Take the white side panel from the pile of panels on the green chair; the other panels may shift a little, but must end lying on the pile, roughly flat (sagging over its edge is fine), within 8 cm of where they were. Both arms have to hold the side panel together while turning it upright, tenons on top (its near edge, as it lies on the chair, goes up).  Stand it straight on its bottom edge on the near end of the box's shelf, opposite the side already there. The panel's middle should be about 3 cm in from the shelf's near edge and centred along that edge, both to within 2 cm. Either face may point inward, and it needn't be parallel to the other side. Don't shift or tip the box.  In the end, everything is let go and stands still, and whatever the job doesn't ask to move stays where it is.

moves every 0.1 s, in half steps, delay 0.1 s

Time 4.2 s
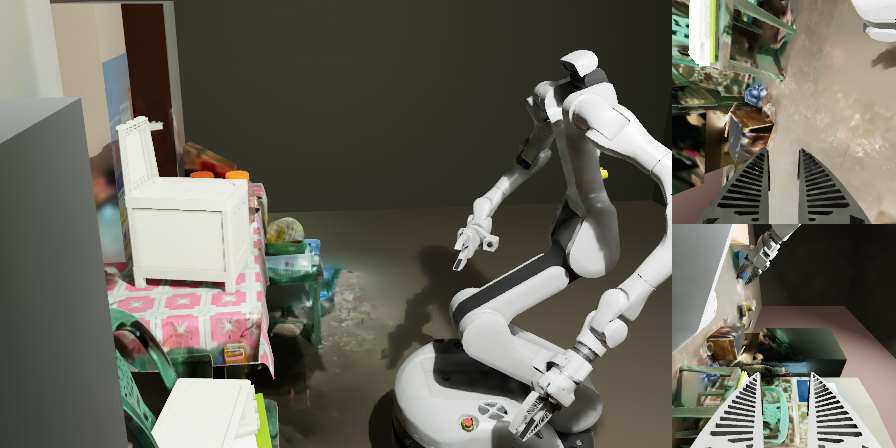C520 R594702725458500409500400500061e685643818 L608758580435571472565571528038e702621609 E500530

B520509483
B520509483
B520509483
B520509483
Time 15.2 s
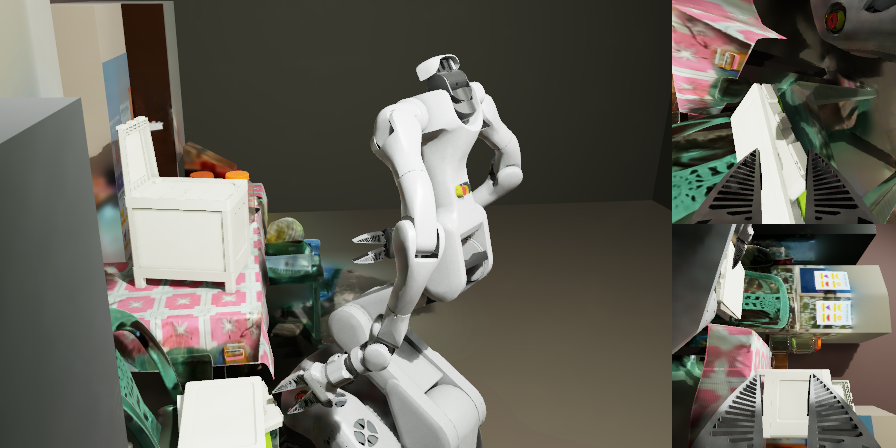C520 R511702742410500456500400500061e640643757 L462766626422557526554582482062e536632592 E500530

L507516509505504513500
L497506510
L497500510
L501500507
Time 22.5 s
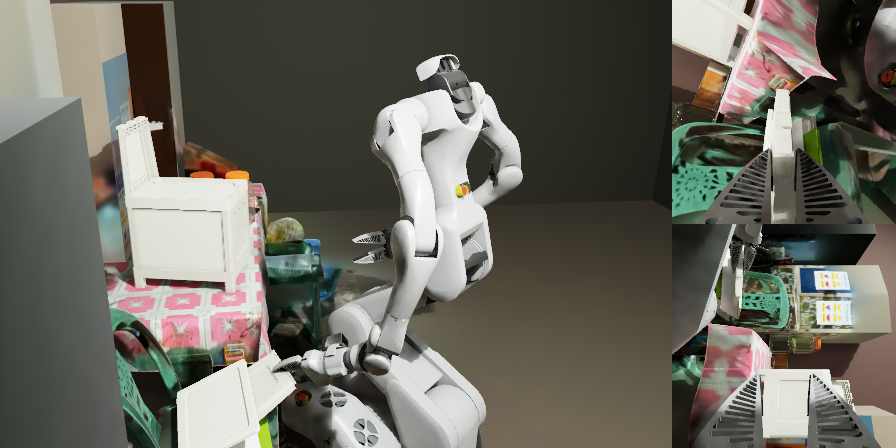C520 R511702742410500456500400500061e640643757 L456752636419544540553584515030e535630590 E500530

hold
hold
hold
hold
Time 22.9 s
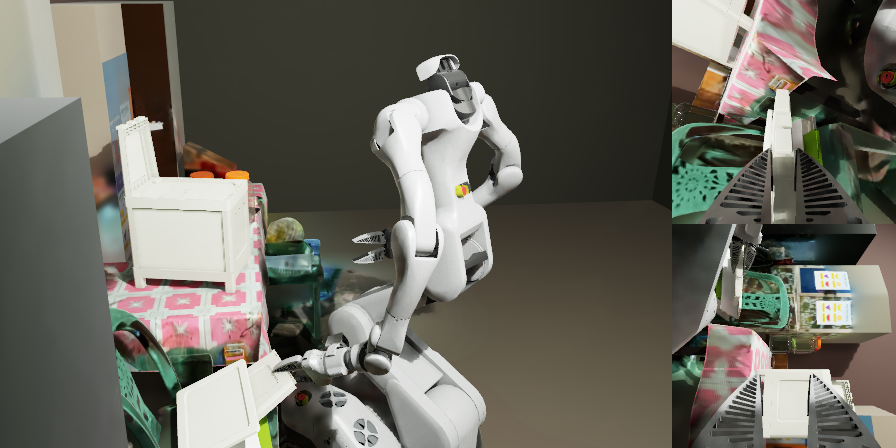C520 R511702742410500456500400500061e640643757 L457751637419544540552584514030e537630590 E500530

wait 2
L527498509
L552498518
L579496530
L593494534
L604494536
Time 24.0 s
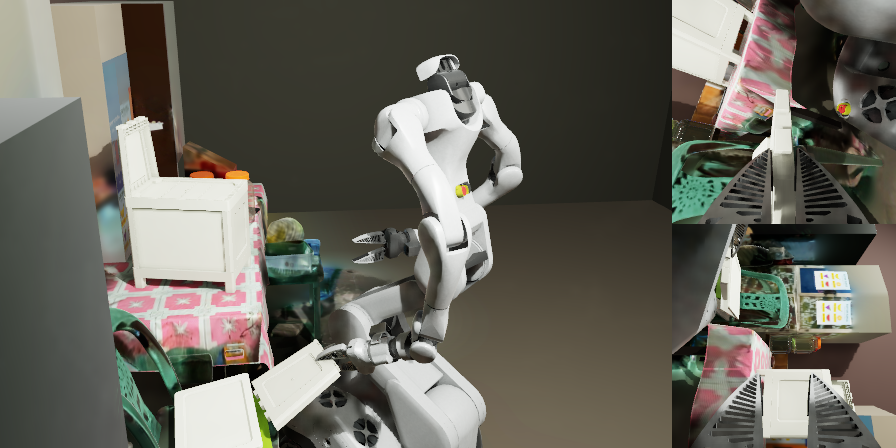C520 R511702742410500456500400500061e640643757 L491748651420543542552585513030e553629592 E500530

L535418590496524524490
L509398599495528529490
L505398600493530531490
L497400606496536531490e498482484
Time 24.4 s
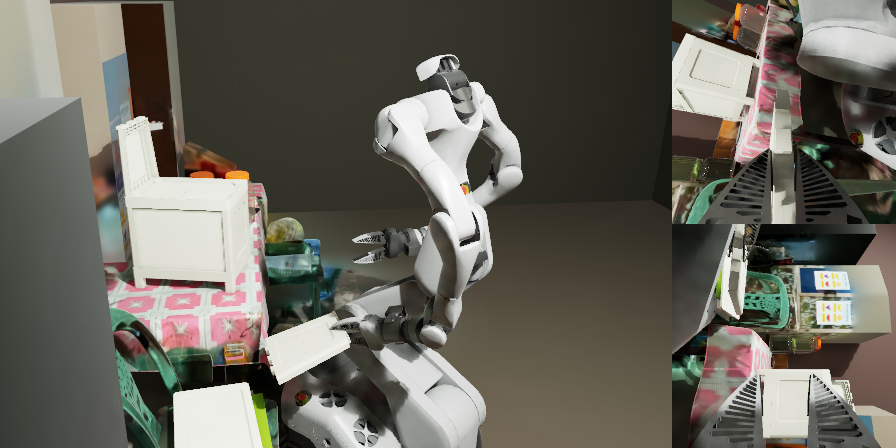C520 R511702742410500456500400500061e640643757 L496726675424527559533595499030e557626590 E500530

L492406607498540530490e481484479
L484418606501544524490
L475426608502550522490
L467436607503552520490
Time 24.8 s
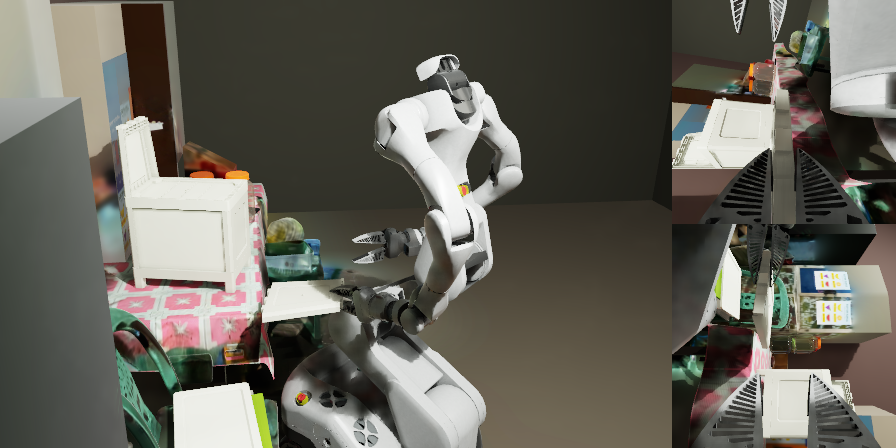C520 R511702742410500456500400500061e640643757 L492710696443515581514599492030e546624587 E500530

L468440606505554516490
L474454587504544512490
L479464567503536510490
L488482537502520506490
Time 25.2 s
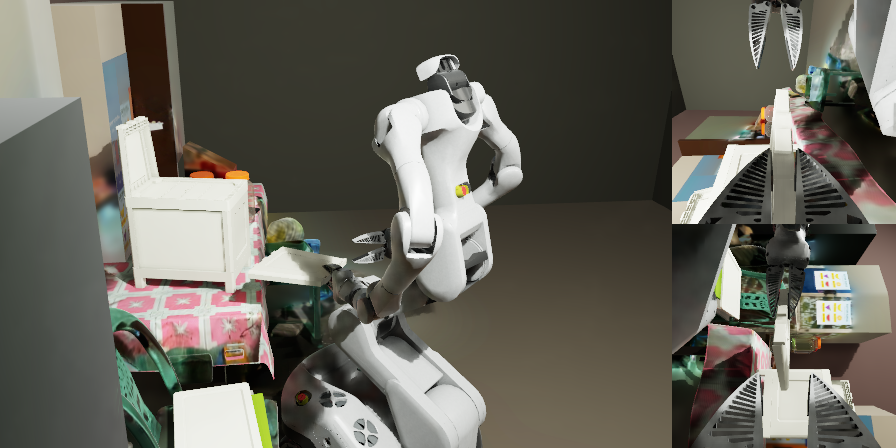C520 R511702742410500456500400500061e640643757 L488703711465509593505600492030e532623585 E500530

L492490516500506503490
L501498504
hold
hold
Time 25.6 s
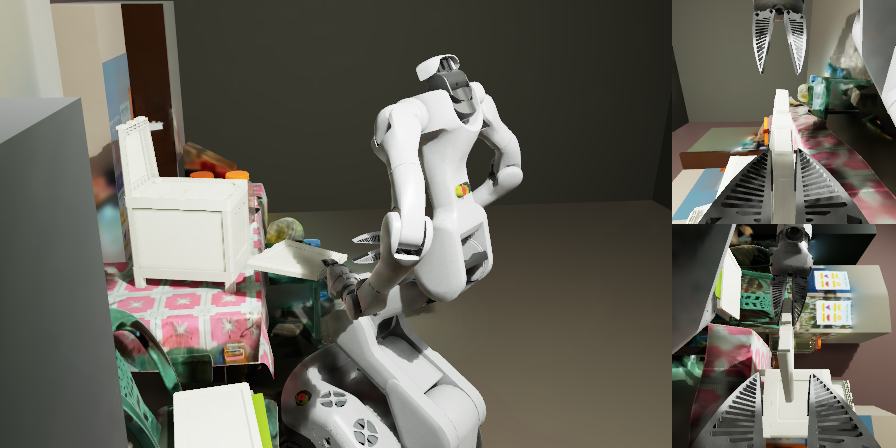C520 R511702742410500456500400500061e638644757 L488701713467509594503600492030e528623585 E500530

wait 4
R475500487498496504500
R447502475497492510500
R419496464497492512500
R402494462497492512500
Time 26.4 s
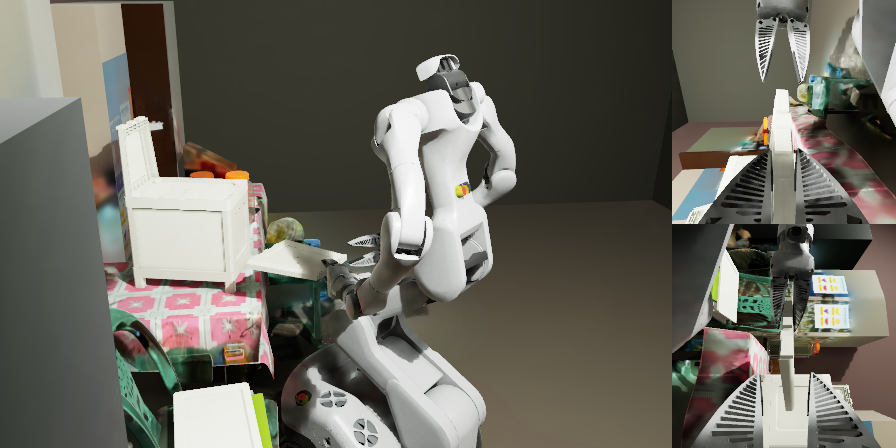C520 R503704737412496452504400501061e632647756 L487701713467509594503600492030e528623585 E500530

R413490464497494510500
R427484471
R461492480498500501495
R485496491498500501495
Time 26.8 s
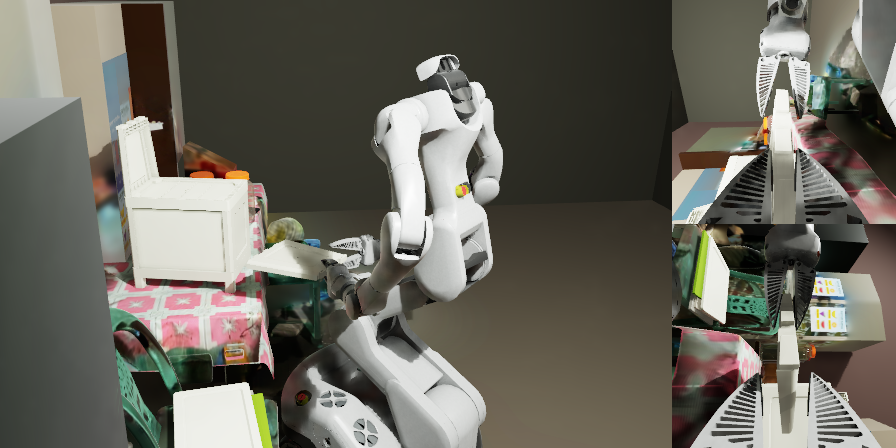C520 R490702731414492450508400502058e621652755 L487701713467509594503600492030e528623585 E500530

R496498498500500500490
R499498498500500500490
R499498498500500500490
R500500500500500500490
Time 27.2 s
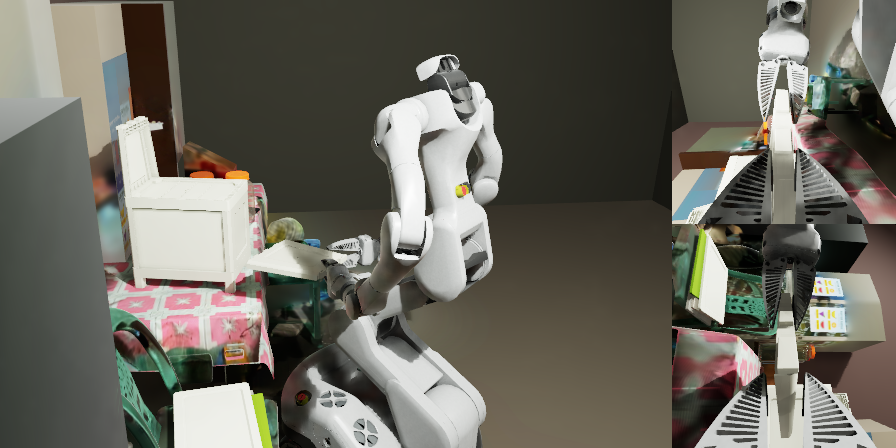C520 R489702731414492450508400502044e620653754 L487701713467509594503600492030e528623585 E500530

R500500500500500500490
R500500500500500500490
R500500500500500500490
R500500500500500500490
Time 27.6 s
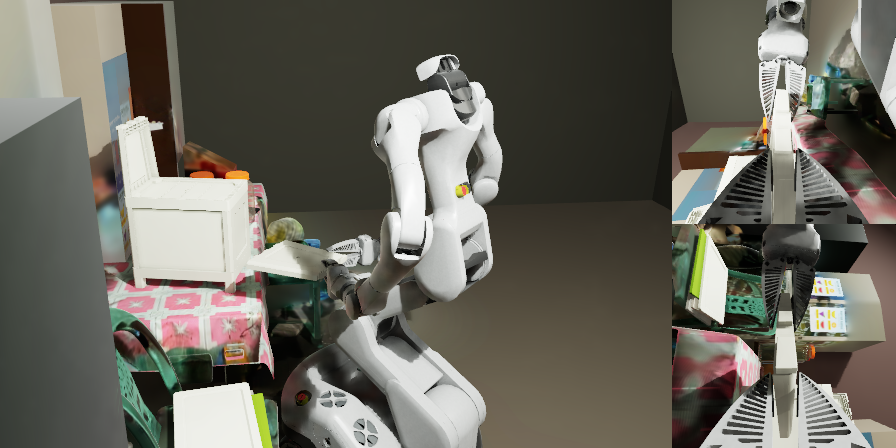C520 R489702731414492450508400502030e620653754 L487702713467509594503600491030e528623585 E500530

R500500500500500500490
R500500500500500500495
R500500500500500500495
R500500500500500500495
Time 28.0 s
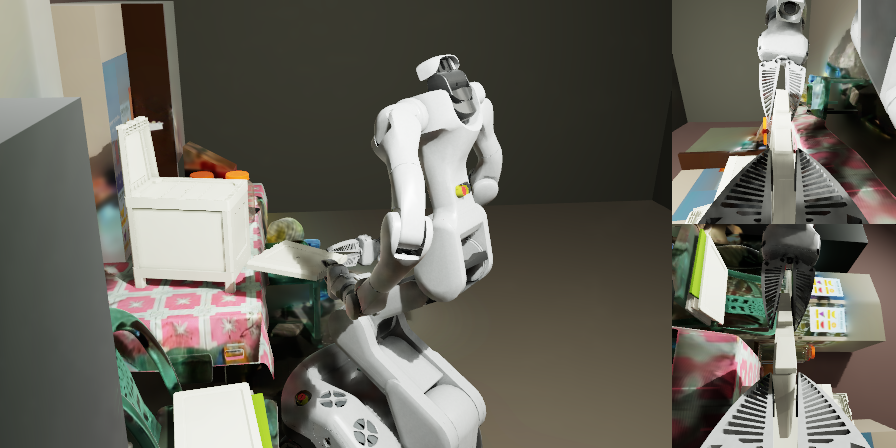C520 R489702731414492450508400502030e621652755 L487702713467509594503600491030e527623584 E500530

R500500500500500500505
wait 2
R498494504495500491500 L498490504498500491490
R497488510492498481500 L497482510494500482490
R501482514487498470500 L502472516487500470490
R502478516483498462500 L502468519480500462490
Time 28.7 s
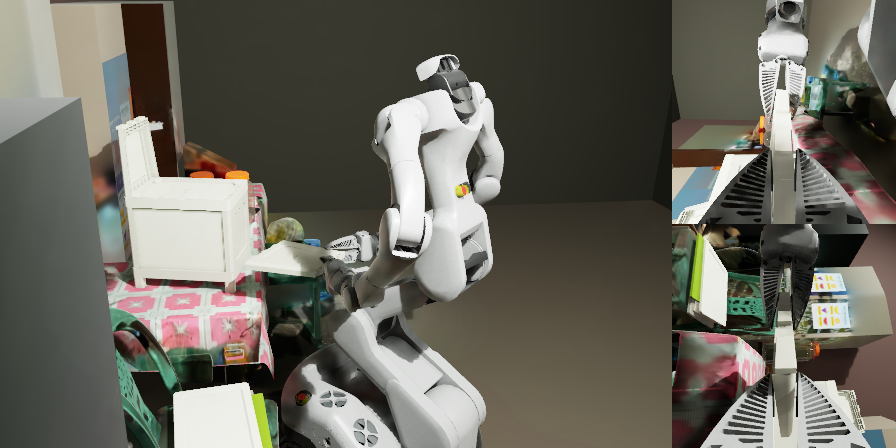C520 R487698734413502450492401510030e624650757 L485697716469520593518597485030e525615581 E500530

R500474520480496455500 L500462523477500454490
R497476522481496454500 L497458525476500450490
R503484513488496469500 L502474516487502470490
R498484517486496463500 L498474520485502468490
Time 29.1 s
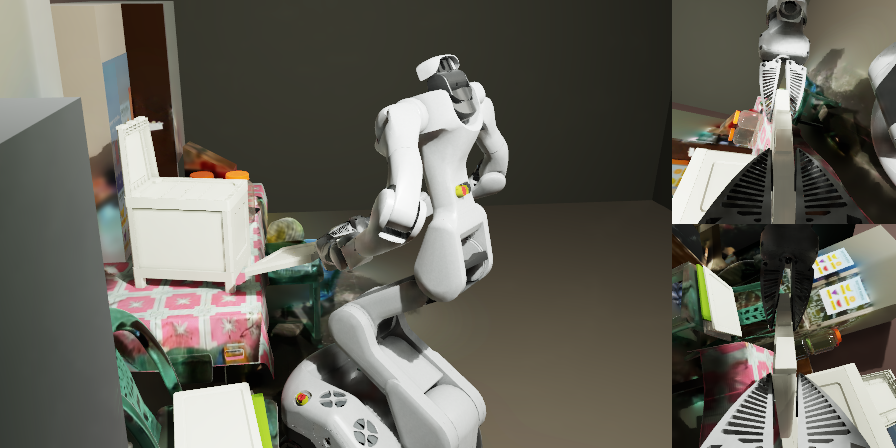C520 R486693737416517448468407521030e627647762 L484690720475537590540588475030e521606577 E500530

R487480528480498452500 L482464529475500451490
R488478524487498464500 L487468525484500470490
R482482529488498461500 L479470529484502470490
R473478537478498446500 L468466537476502450490
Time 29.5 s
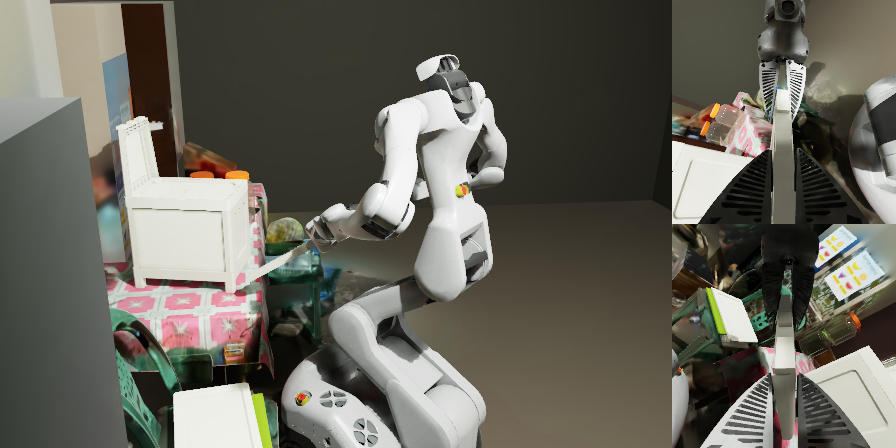C520 R484690742427536442438430534030e622644772 L480685725492557582567564462030e509604581 E500530

R461466551477498444500 L454454551474504447490
R456468554477500444500 L446454555473504450490
R452470553479500448500 L439456552476504453490
R445468550479502450500 L433456550476504456490
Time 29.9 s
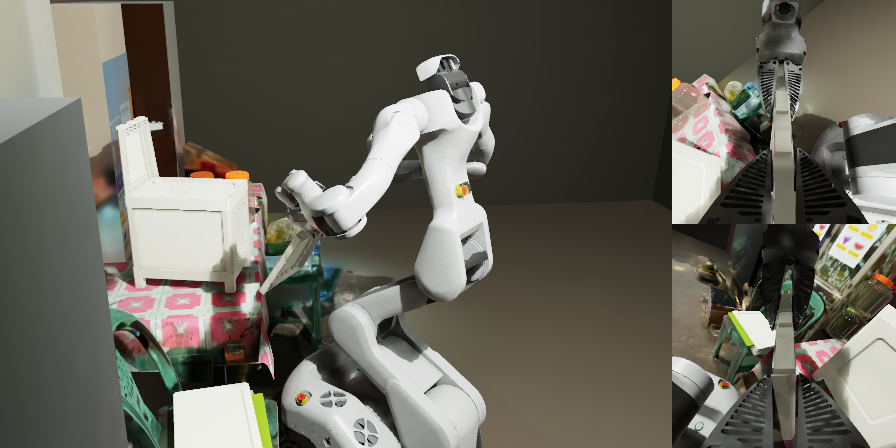C520 R480687749445551434417463541030e609642782 L474681733515569571583530454029e490605592 E500530

R446468547480504458500 L431458549479504460490e383496610
R448470543482504464500e391456549 L431458549481504459490e396506614
R454476539486504473500e413450548 L440460544484504464490e414504605
R459470542492502481500 L448458543489502470490e432496591
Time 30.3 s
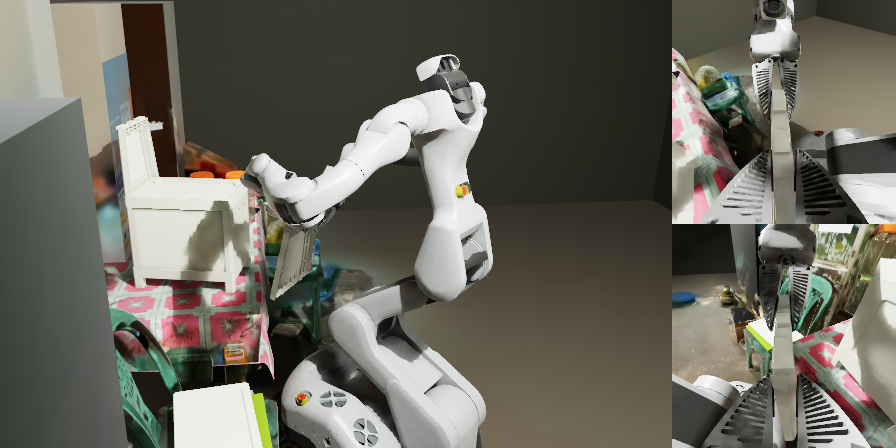C520 R474685755460555427411496545030e589637789 L467680739536571560586500449029e472605608 E500530

R473478527497502490533 L464464528496500488490
R486490511500502497533 L481478512
R497500500500500500520 L501492502
L506498498
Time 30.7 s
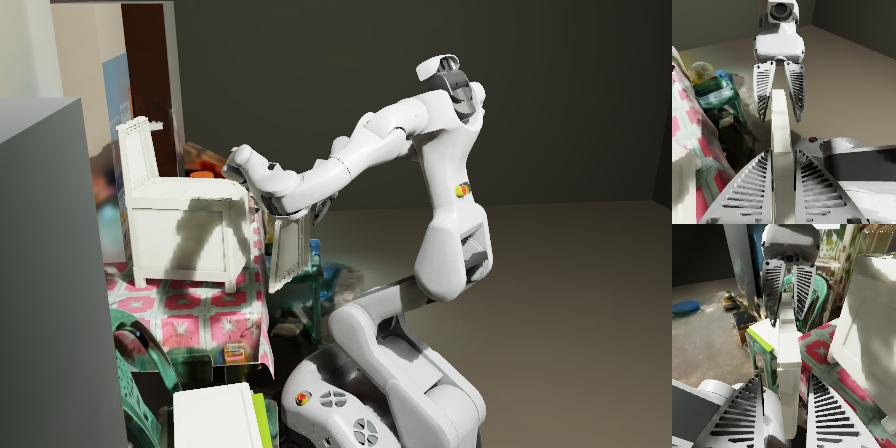C520 R470683758462556426411500546061e582634792 L461676743539571559586495450029e466604617 E500530

L506498498
L506498498
L506498498
R508486517 L504500499
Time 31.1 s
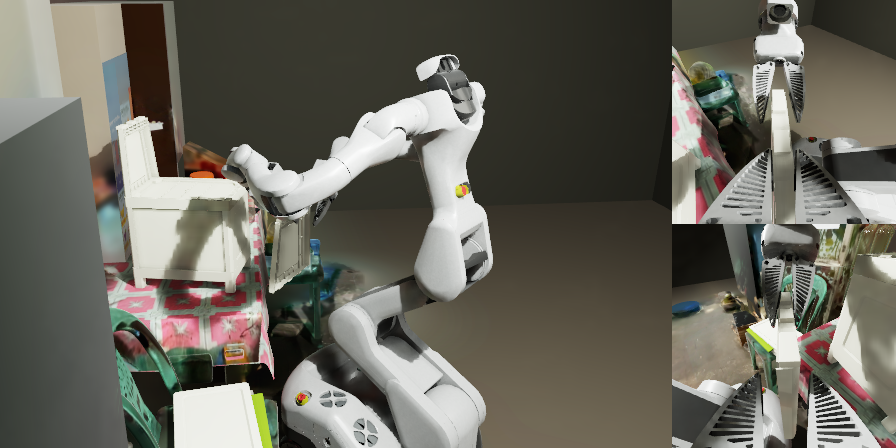C520 R470683758462555426411500546061e583633793 L462675743539571559586495449029e466604617 E500530

R516474533
R524456560e525452549
R535448577e531432562 Le492478499
R524448583504504502500 L494474502499498498490e489464499
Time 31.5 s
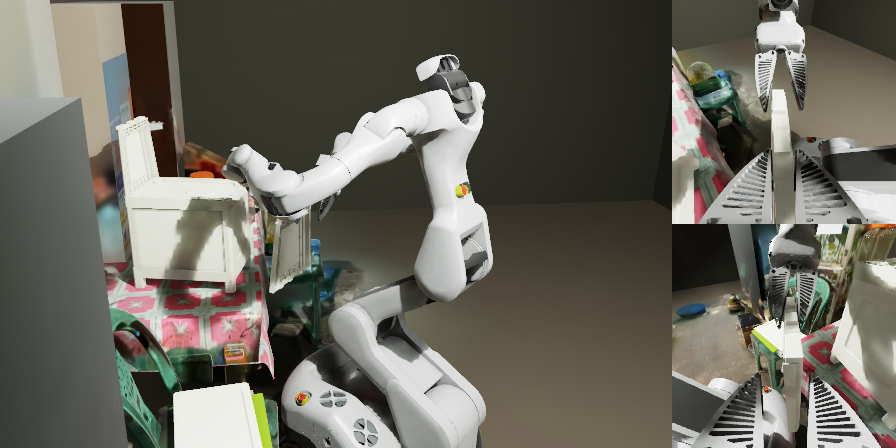C520 R476675767463555425411502545061e586626798 L463675742540570558586493449029e465602617 E500530

R516456569504504502500 L475442507501496502490
R510476535 L475412510501492502490
R499486521 L473390511500492500490
R499494506e505476513 L470374513498492501490
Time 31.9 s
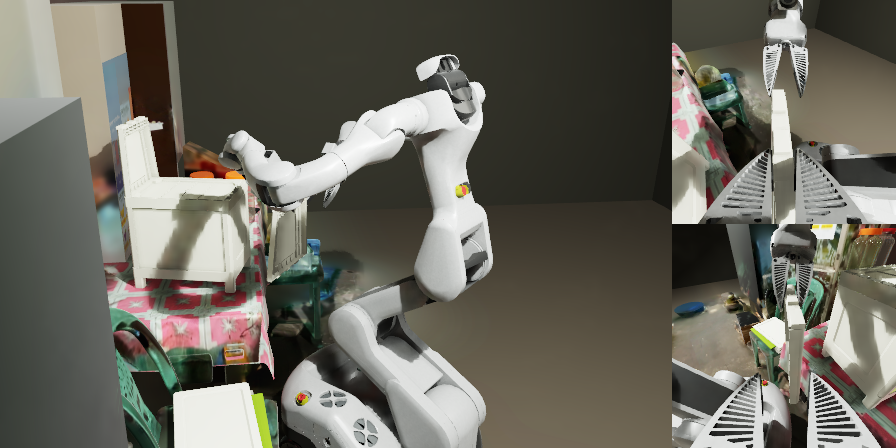C520 R478672773463555426411501545061e588619804 L457657744537571560588493454029e462594618 E500530

Re507474515 L467364516500490500490e478436514
R493486513 L465360517500490500490e480428516
L455360514500488503490
R502506499 L460354516502488503490
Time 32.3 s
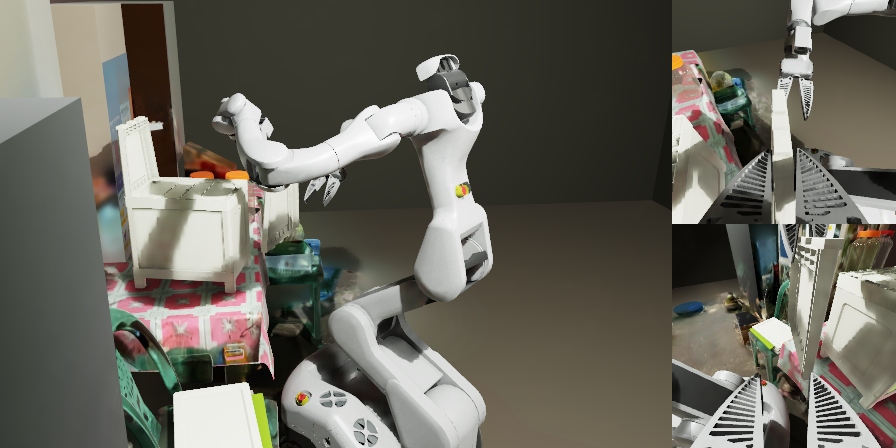C520 R478670774462556426411500546061e589617805 L450631747533571562592493460029e458583622 E500530

R502506499e504478512 L465360517501490502490
Re505474513 L460362516500488503490e483414534
R493486511 L456356519501488504490e491396530
L442358523502486503490
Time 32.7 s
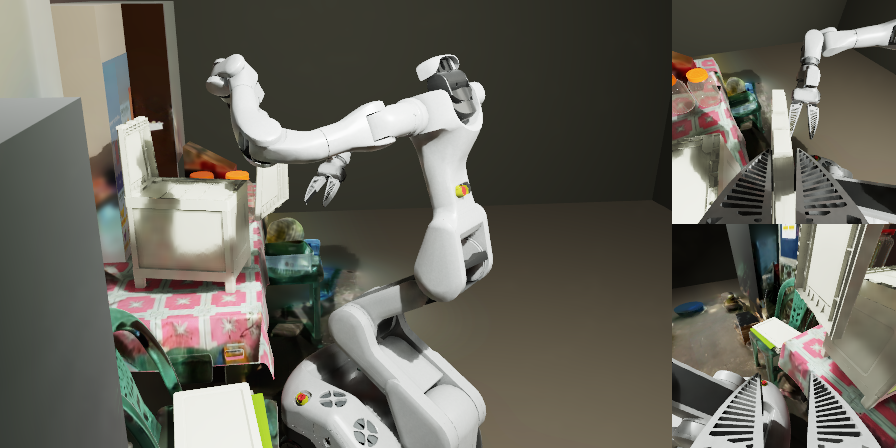C520 R478670774462556426411500546061e589615806 L444610749529572563594492467029e455570628 E500530

R503504498 L431368529502484503490
R503504498 L413408535502484503490
Re503478510 L401436539504484505490
Re501476512 L398474542502484503490
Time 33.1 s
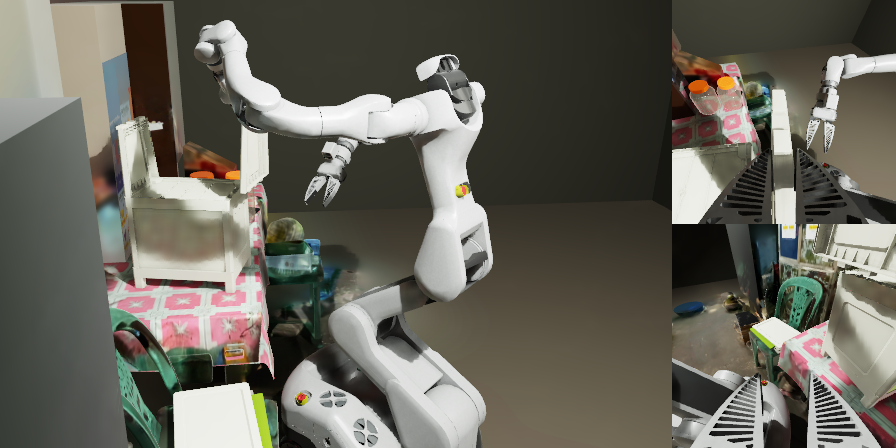C520 R479672773463555425411502546061e589614807 L428593755521572566597492477029e455554637 E500530

R493490508 L397498540500484503490
L418512531498488501490
R504506499 L437506524500490503490
R503504500 L464502513
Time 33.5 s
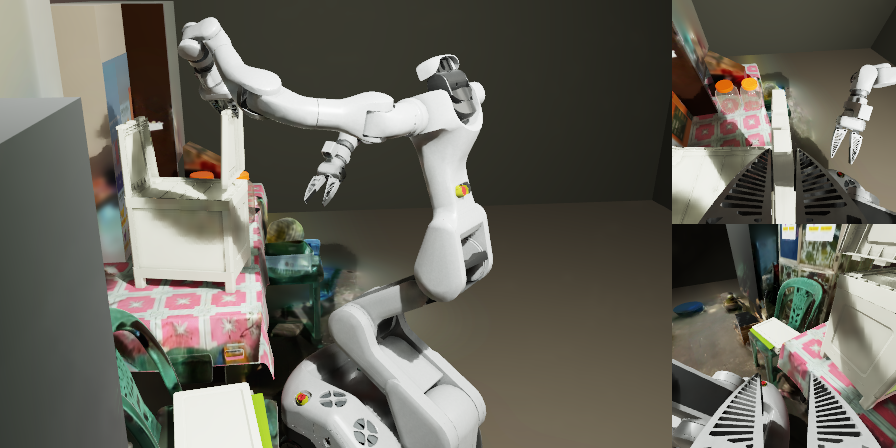C520 R478671774462556426411500546061e589612808 L411594762515573567599492486029e455549647 E500530

R500500500e502486506 L485502504e505486503
Re501488504 L492502499e505488496
R497494502 L493494498
L493498498
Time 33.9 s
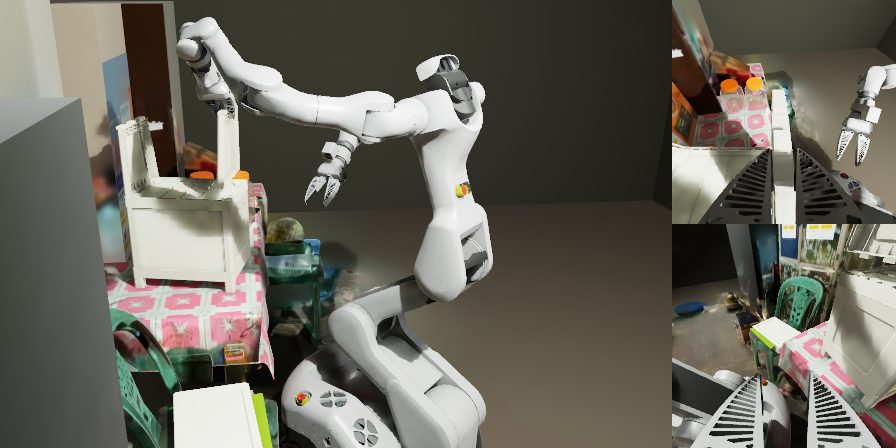C520 R478670774462556426411500546061e589611808 L410594762514573567599493487029e455547649 E500530

R503504498 L496500498
R503504498
hold
hold
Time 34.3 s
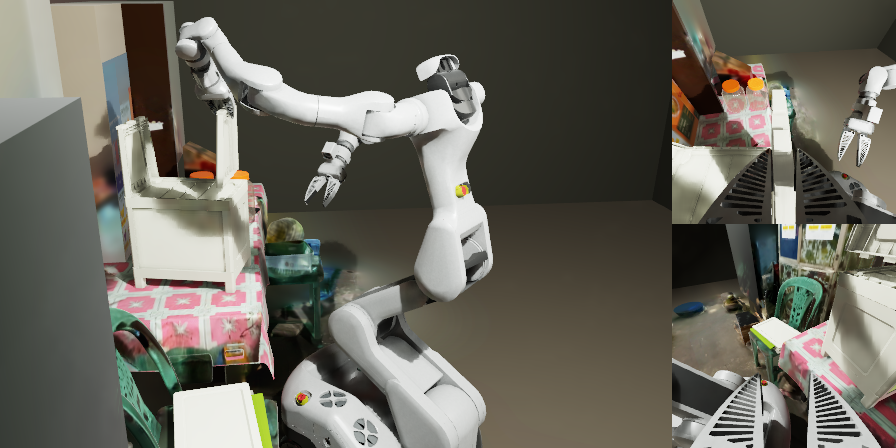C520 R478671774462556426411501546061e590611808 L409594762513573567599493488029e455547649 E500530

hold
L505518506502500499508
L508536514503500495500
L507546509
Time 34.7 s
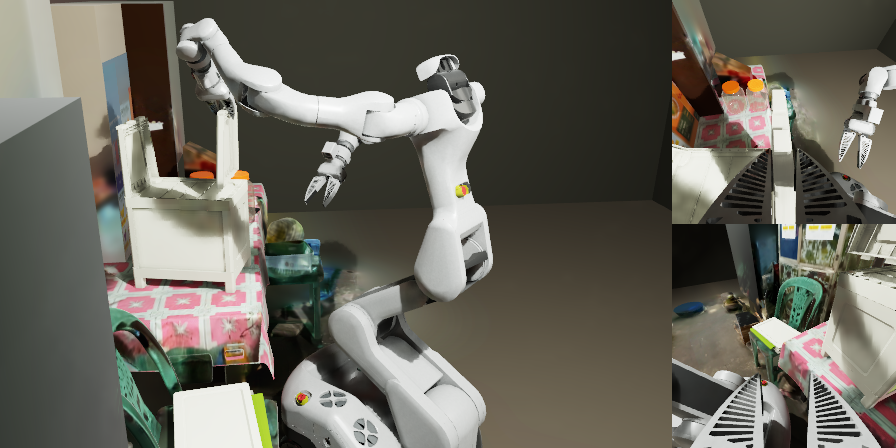C520 R478671774462556426411501546061e590611808 L410597764514572568599492487029e454549648 E500530

L504542505
L502530503e501500492
L503526500e502492493
L496502498
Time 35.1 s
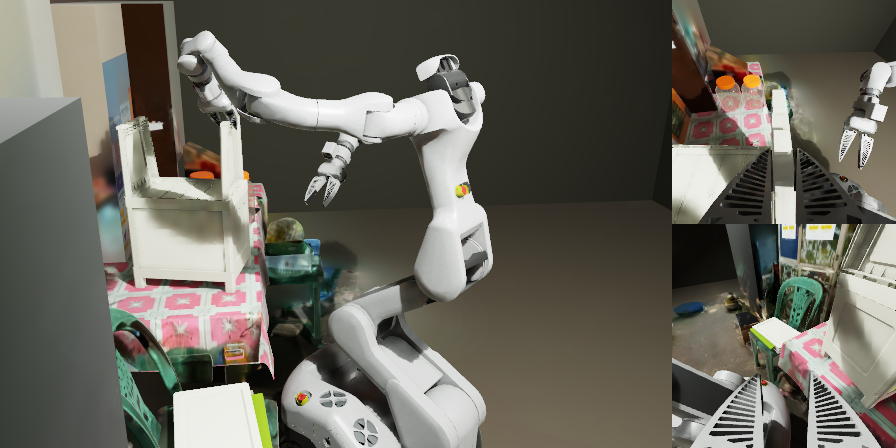C520 R478671774462556426411501546061e590611808 L411604765515572568599491487030e454551647 E500530

L497496500
L500498500500500500532
L500500500500500500532
L500502500500500500519
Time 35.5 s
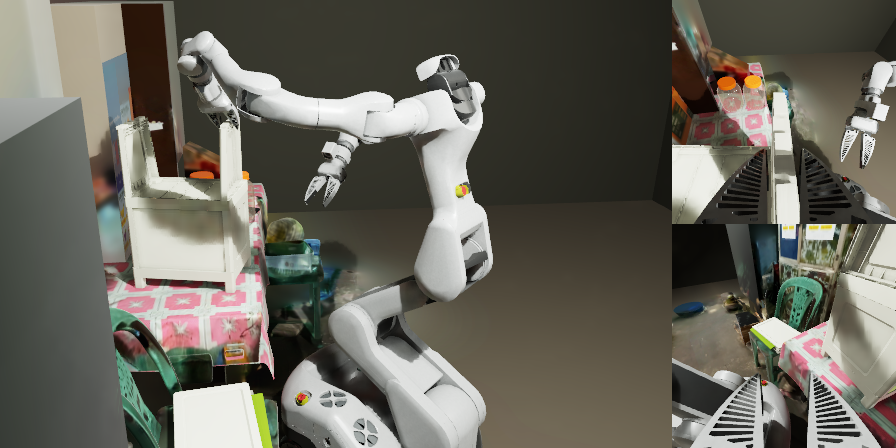C520 R478671774462556426411501546061e590611808 L411603765515571568599492487058e454550647 E500530

hold
hold
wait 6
L496482482
L491464466
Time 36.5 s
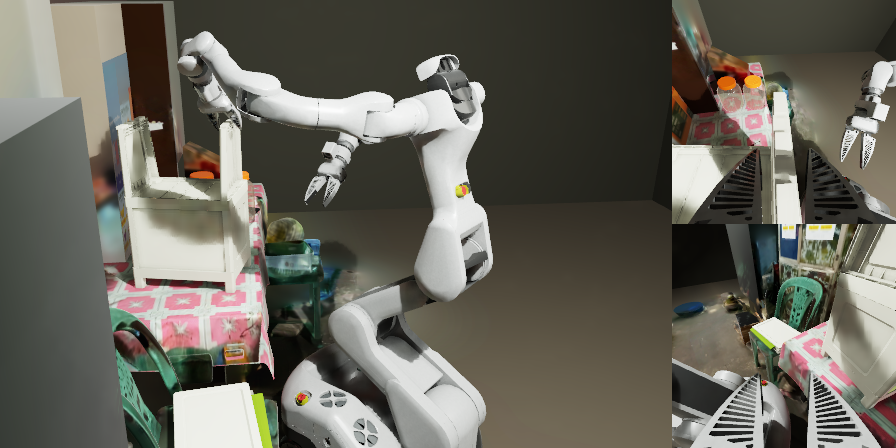C520 R478671774462556426411501546061e590611808 L411603764516571568599491487061e454549646 E500530

L483436442
L476420427
L478426436
L481434449
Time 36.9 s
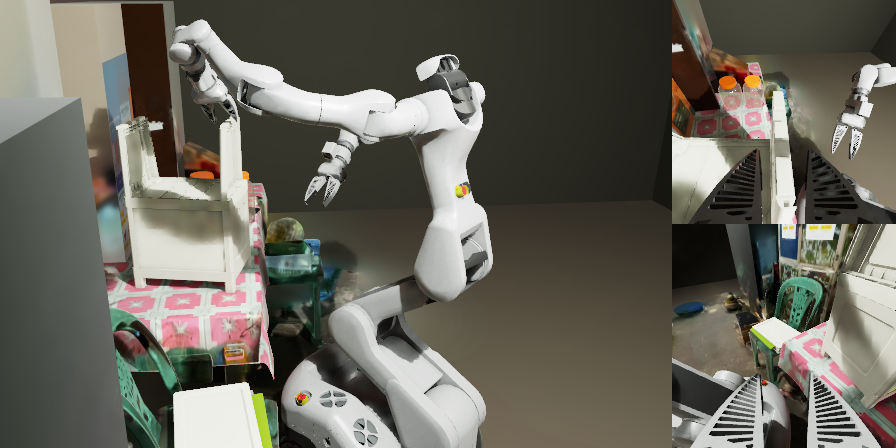C520 R478671774462556426411501546061e590611808 L408593751516572567599490487061e457543643 E500530

L490446475
L492456493505500503500
L500486500
L501492502
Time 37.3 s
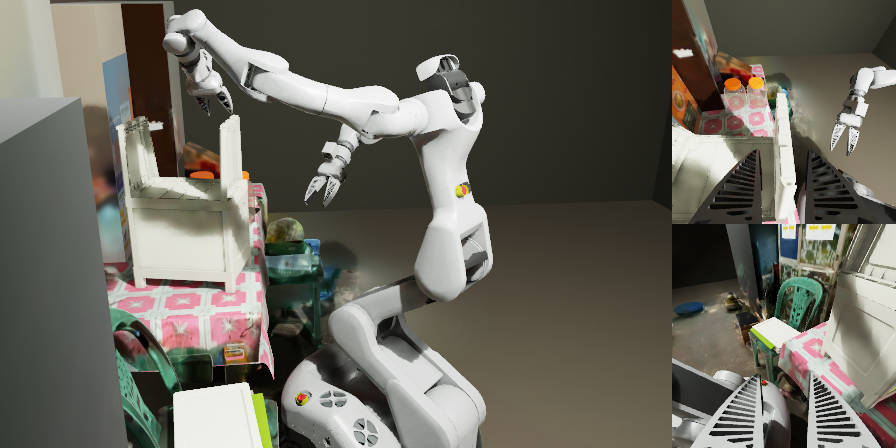C520 R478671774462556426411501546061e590611808 L407587748515571568599491487061e460537642 E500530

L501494502
hold
hold
hold
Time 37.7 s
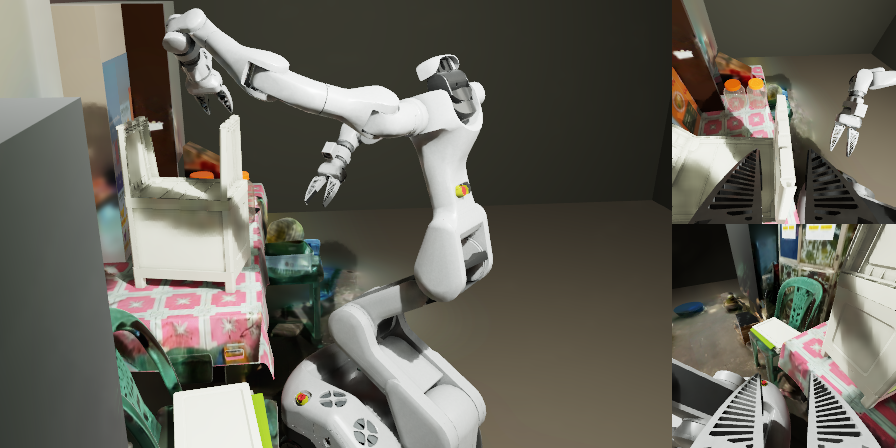C520 R478671774462556426411501546061e590611808 L407587748515571568599491487061e460536642 E500530

hold
hold
hold
hold
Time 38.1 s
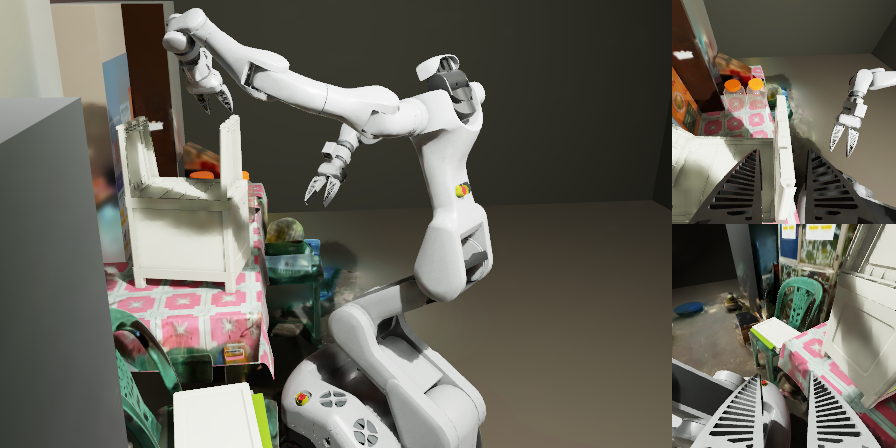C520 R478671774462556426411501546061e590611808 L407586749515571569599491487061e460536642 E500530

hold
hold
hold
hold
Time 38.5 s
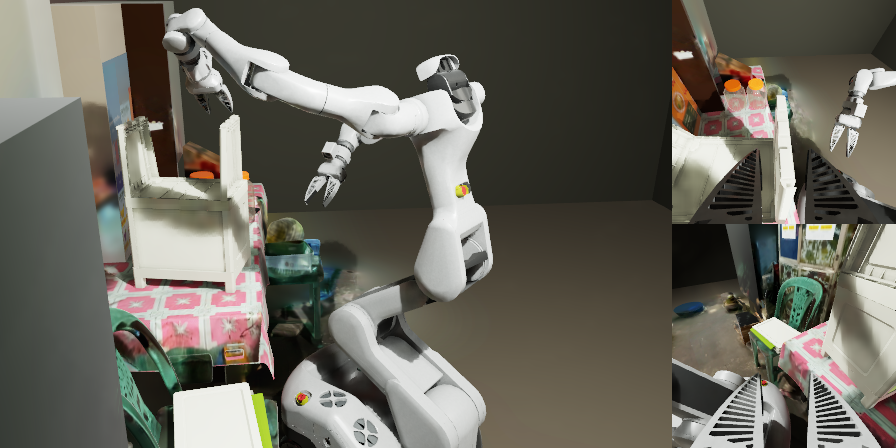C520 R478671774462556426411501546061e590611808 L407586748515571569599491487061e460536642 E500530

hold
hold
hold
hold
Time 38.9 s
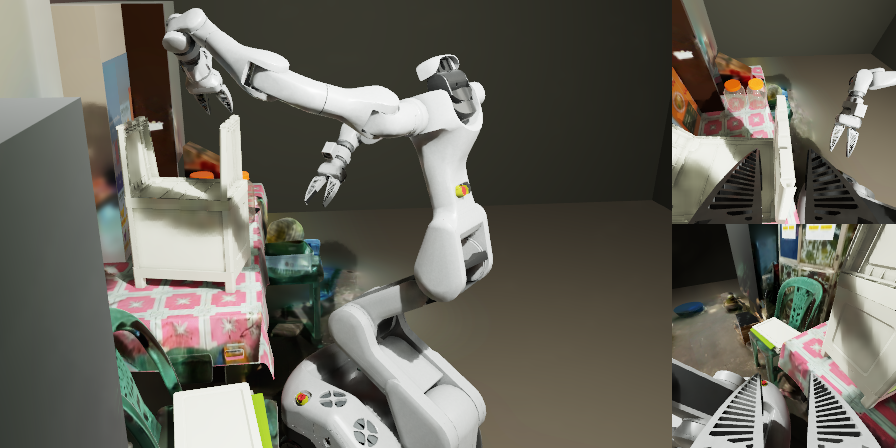C520 R478671774462556426411501546061e590611808 L407587748515571568599491487061e460536642 E500530

done
